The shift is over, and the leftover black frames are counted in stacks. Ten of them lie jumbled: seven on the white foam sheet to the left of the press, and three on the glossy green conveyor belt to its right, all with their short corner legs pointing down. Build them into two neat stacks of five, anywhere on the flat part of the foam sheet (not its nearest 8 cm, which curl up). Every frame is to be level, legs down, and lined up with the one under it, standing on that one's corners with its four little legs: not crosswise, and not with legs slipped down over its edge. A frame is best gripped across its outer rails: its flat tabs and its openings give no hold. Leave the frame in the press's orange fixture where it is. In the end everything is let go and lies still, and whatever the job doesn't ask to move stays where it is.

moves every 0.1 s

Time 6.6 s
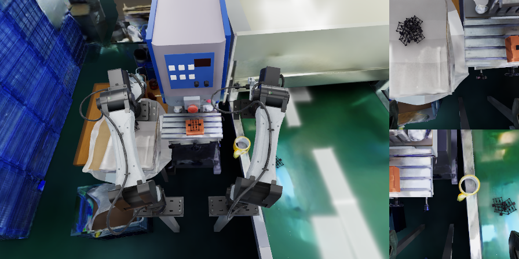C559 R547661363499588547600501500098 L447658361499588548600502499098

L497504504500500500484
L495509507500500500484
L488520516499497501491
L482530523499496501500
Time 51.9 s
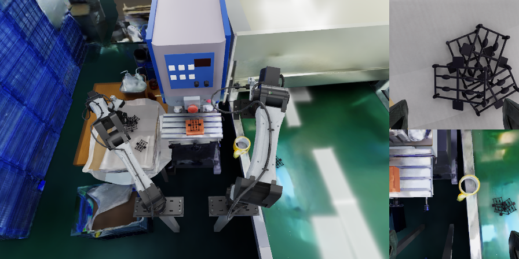C559 R547661363499588547600501500098 L392745413519593530595491469082

L508503500
L506504498
L502503498
L500503497
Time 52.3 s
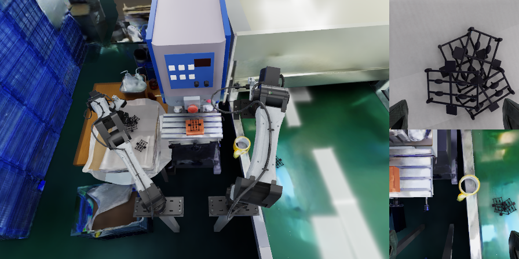C559 R547661363499588547600501500098 L394745413520593529594490467082

L499502498
L499501499
hold
hold
L500500499499496500479
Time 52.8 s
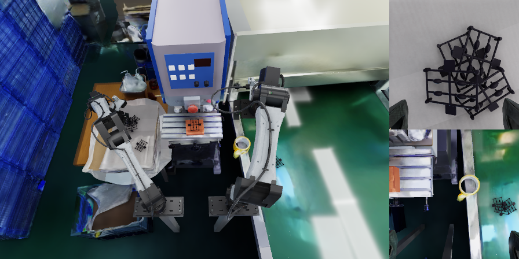C559 R547661363499588547600501500098 L394746413521593529594490467078

L501500500499493500479
L500498501498483502488
L498490505499474504500
L495480510499462507500
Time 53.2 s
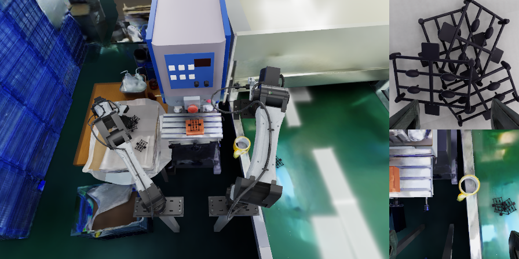C559 R547661363499588547600501500098 L398753408521595523597482482062

L490467518501452511500
L489467519499443511500
L487469518498437511500
L485471516497434509500
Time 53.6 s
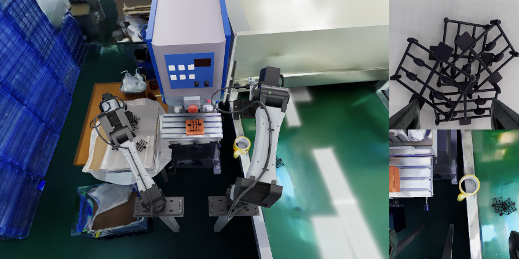C559 R547661363499588547600501500098 L401751410505598521595488530062

L484472512497433508500
L484471509497436507500
L484472508498441506500
L488481503497449504500
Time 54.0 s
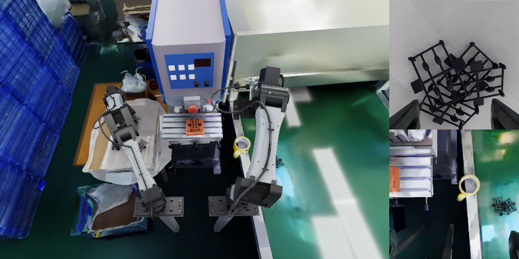C559 R547661363499588547600501500098 L399745416492598518564491576062

L492492497495457502500
L495499492494467502500
L496498493495476503500
L496494495497484504500
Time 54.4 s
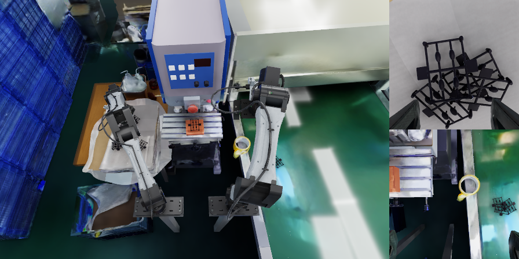C559 R547661363499588547600501500098 L400746414491599510539494592062

L493491500499490505500
L492490502500494506500
L491490503500496506500
L491491502500497506500
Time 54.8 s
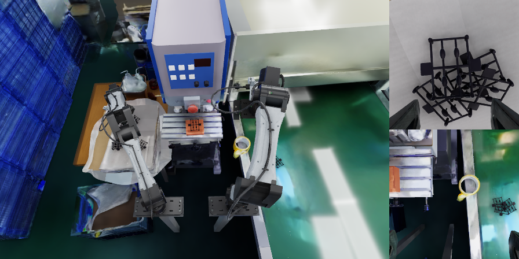C559 R547661363499588547600501500098 L399745414490599509534495594062

L493492503500498505500
L496496501500499504500
L498498500
hold
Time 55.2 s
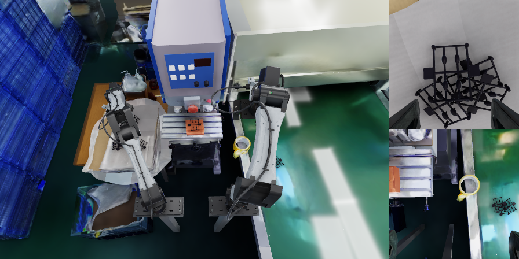C559 R547661363499588547600501500098 L398744415486599508533497594062

hold
hold
hold
L500498500
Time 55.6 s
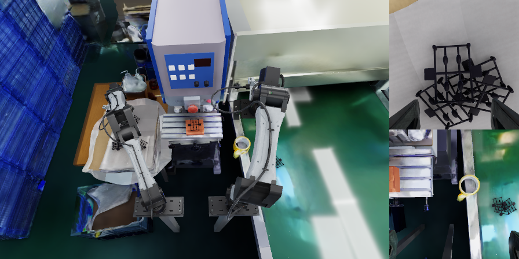C559 R547661363499588547600501500098 L398745414485599508533497595062

L499496501
L499495502
L499495502
L499495502
L499498502501500499500
L499500501501499498500
L500506501501497496500
L501512501502496493500
